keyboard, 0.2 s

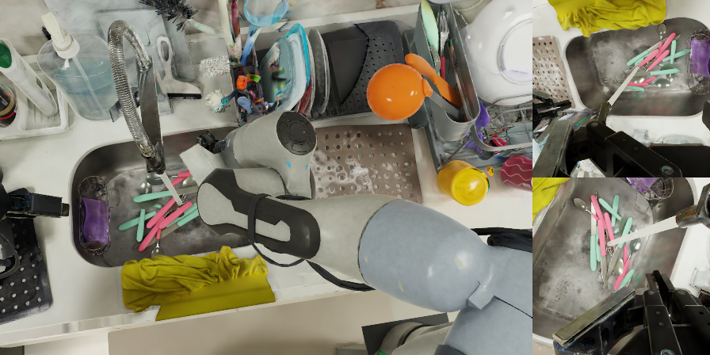R -126 1000 345, -50 85 13, -52 -42 75, 9. L -372 854 216, 35 92 14, -94 35 5, 88. Camera 1203, 0 95 31, 100 0 0

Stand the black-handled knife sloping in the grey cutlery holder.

R> d18 r45 w9 k1 j2 x9
